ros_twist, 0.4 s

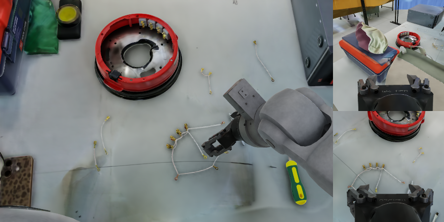R 335 -290 105, 33 27 -91, 71 -70 5, 93. L 310 492 350, 52 -59 -61, -75 -66 0, 74. Camera 9 -194 904, 42 2 -91, 1 -100 -2

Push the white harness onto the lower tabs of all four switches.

right_twist: {linear: {x: 0.006, y: 0.029, z: -0.018}, angular: {x: 0.00, y: 0.02, z: 0.05}}
right_gripper: {position: 0.092}
left_twist: {linear: {x: 0.008, y: -0.036, z: 0.006}, angular: {x: 0.00, y: 0.00, z: -0.05}}
left_gripper: {position: 0.070}
